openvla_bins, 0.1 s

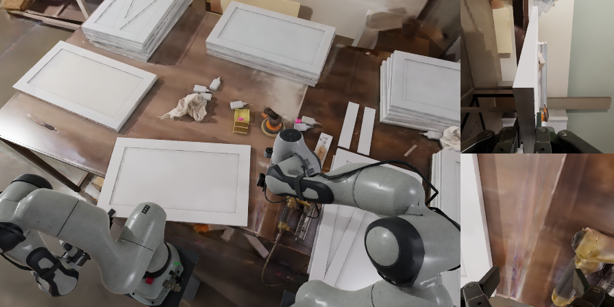R 182 152 1165, 0 60 80, 100 6 -4, 88. L -507 256 1219, 53 -75 39, 0 -47 -88, 17. Camera 1203, 0 -47 -88

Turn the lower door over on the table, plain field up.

119 129 131 128 128 128 255 128 128 128 128 128 128 1
